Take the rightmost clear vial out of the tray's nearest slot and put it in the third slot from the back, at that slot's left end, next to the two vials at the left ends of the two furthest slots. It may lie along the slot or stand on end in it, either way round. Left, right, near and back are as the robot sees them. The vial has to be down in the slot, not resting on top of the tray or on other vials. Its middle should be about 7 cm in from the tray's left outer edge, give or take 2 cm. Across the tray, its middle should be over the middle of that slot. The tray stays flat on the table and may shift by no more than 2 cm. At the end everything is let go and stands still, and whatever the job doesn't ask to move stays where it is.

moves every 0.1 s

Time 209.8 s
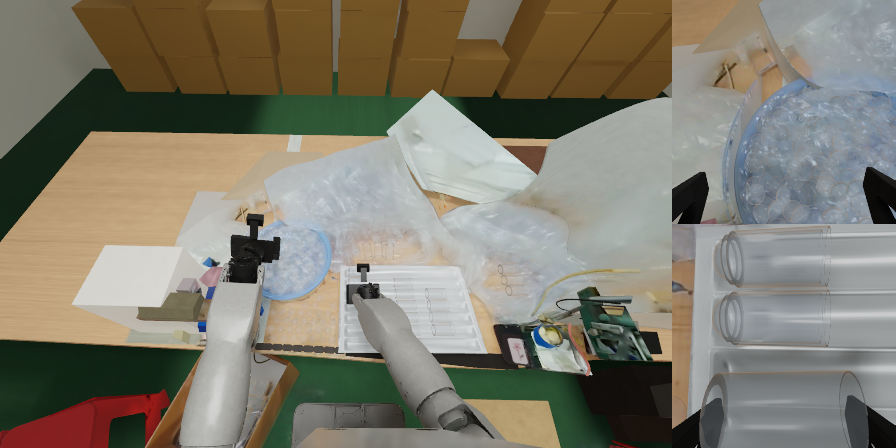C556 R523748341500590543600500500069e557648227 L442682360491563577599514500089e453650209 E500555

R502500502
R504500502
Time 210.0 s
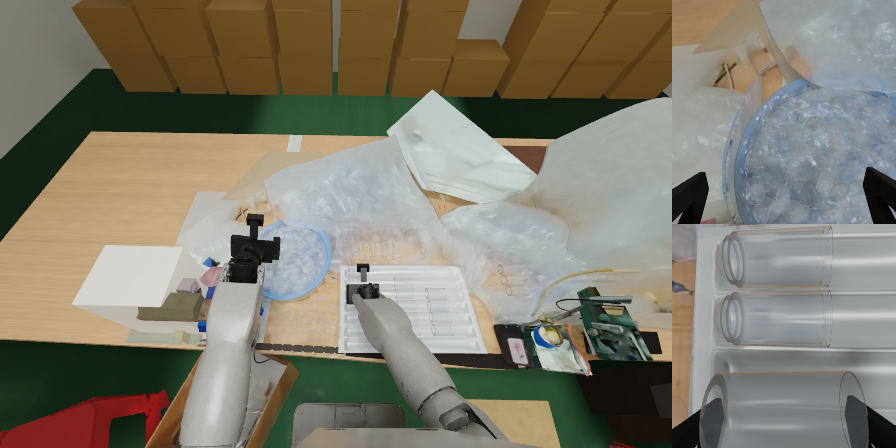C556 R523748341500590543600500500069e557649227 L442682360491563577599514500089e453650209 E500555

R502499501
hold
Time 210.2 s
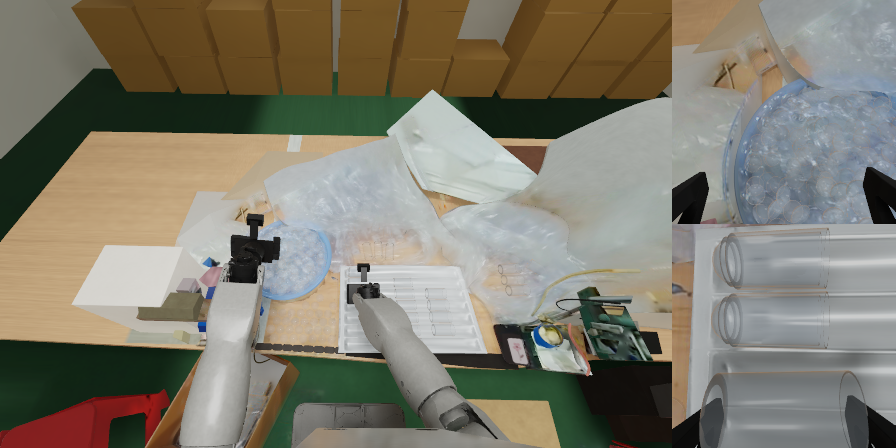C556 R524748342500590543600500500069e557649227 L442682360491563577599514500089e453650209 E500555

hold
hold
hold
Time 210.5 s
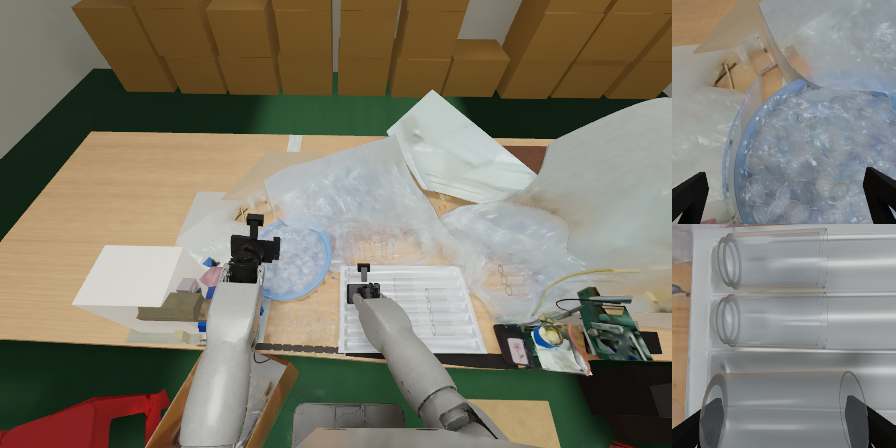C556 R524748342500590543600500500069e557649227 L442682360491563577599514500089e453650209 E500555

hold
hold
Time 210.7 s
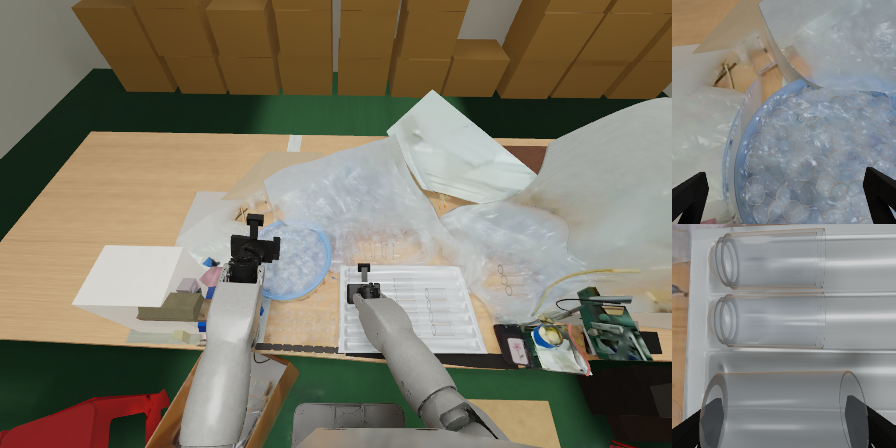C556 R524749342500590543600500500069e558649228 L442682360491563577599514500089e453650209 E500555

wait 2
R497507501500501499490
R495514501499502497490
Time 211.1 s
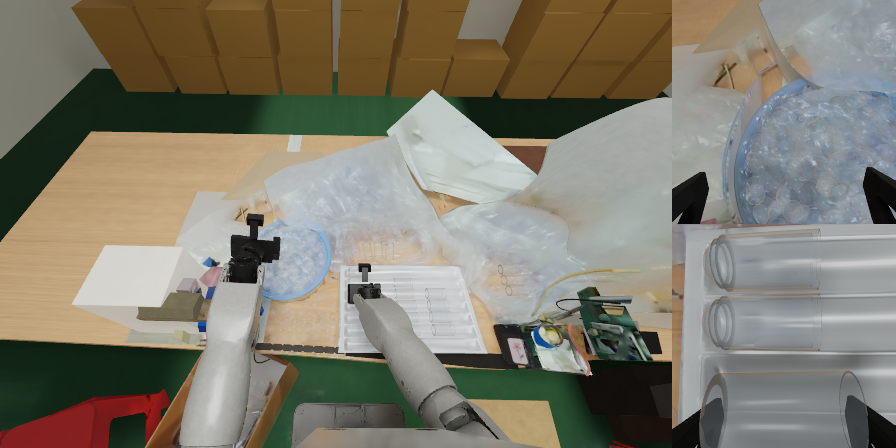C556 R526751342502590543600498499069e557648228 L442682360491563577599514500089e453650209 E500555

R495510501
R490506503500500499490
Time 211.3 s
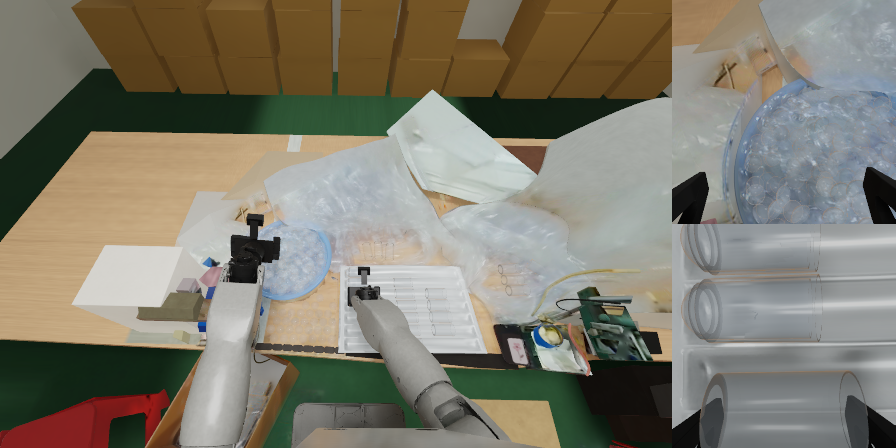C556 R525753341504591542600496497069e556648231 L442682360491563577599514500089e453650209 E500555

R492506505501500499490e499497514
R494509505500501498490e500496516
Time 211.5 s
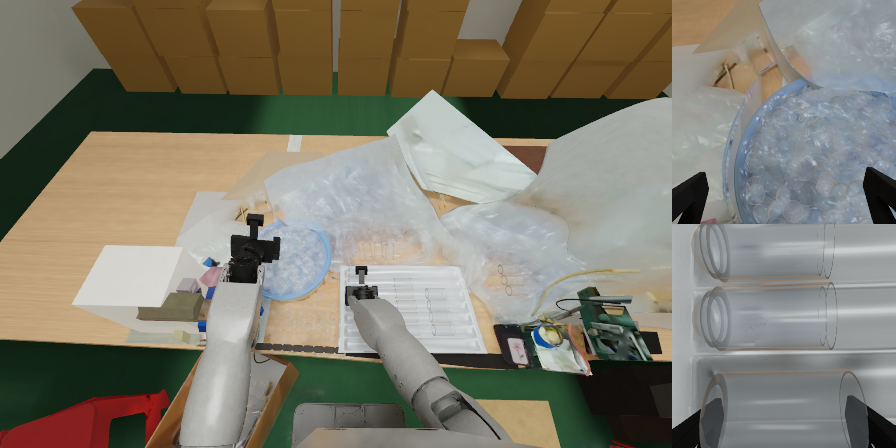C556 R522755341505591542600496497069e555647233 L442682360491563577599514500089e453650209 E500555

R497505504
R502504505
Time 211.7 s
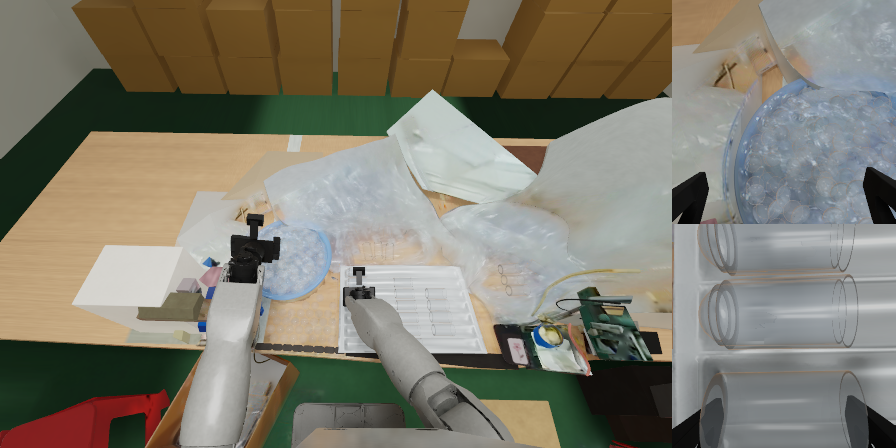C556 R522756342506591542600495497069e555647235 L442682360491563577599514500089e453650209 E500555

R501505503
R499506503
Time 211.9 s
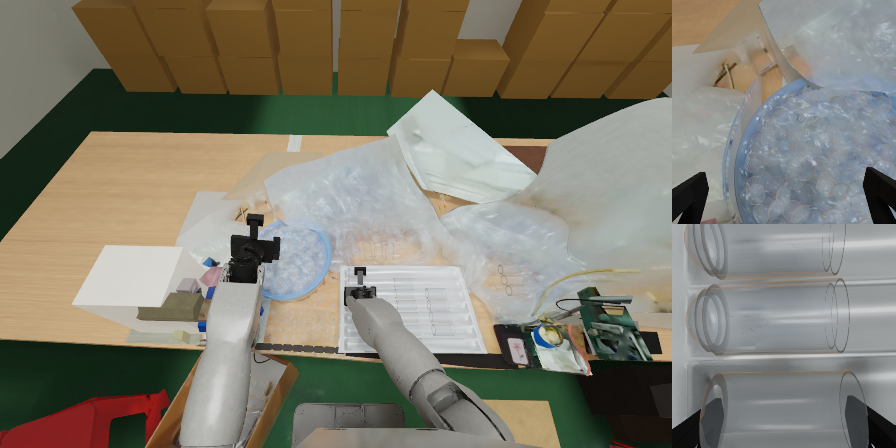C556 R523758342507591542600494496069e555646236 L442682360491563577599514500089e453650209 E500555

R497504502
R497503502e505499508
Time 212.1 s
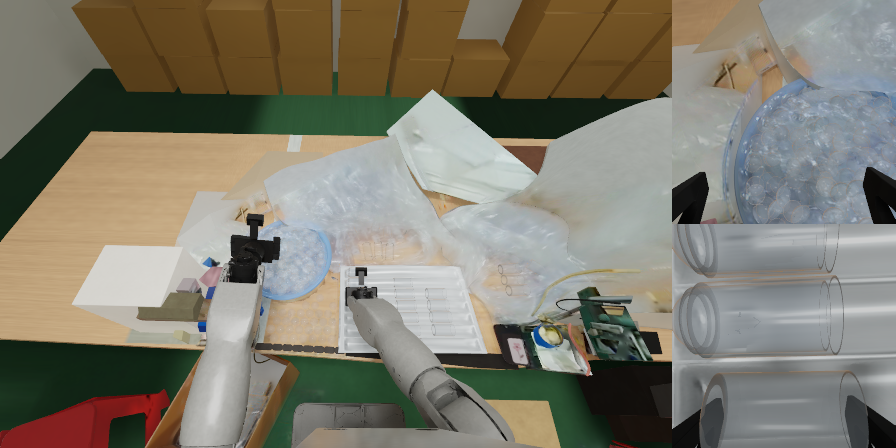C556 R524759342507591542600494496069e555646237 L442682360491563577599514500089e453650209 E500555

R496503502e505498508
R499501503
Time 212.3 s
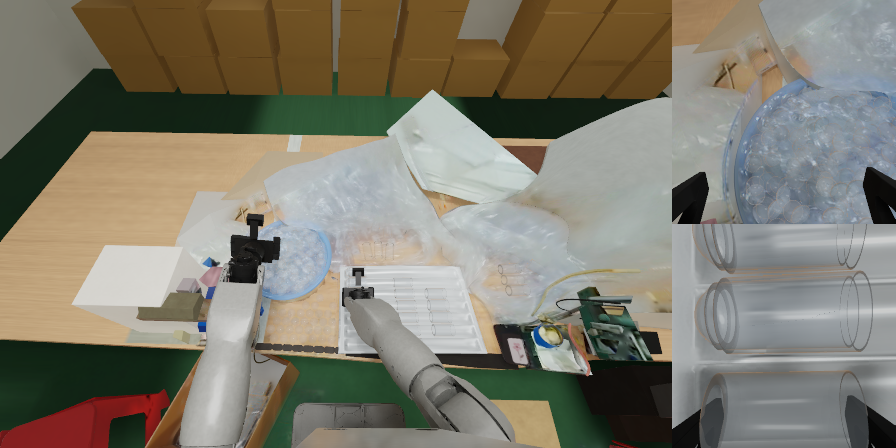C556 R521759342506591542600495497069e555646238 L442682360491563577599514500089e453650209 E500555

R502500502
R501500501
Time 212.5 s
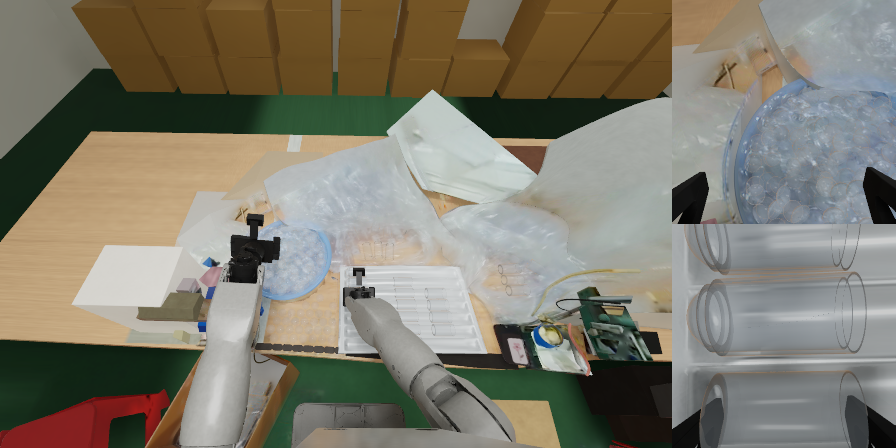C556 R522759342506591542600495497069e555646238 L442682360491563577599514500089e453650209 E500555

hold
hold
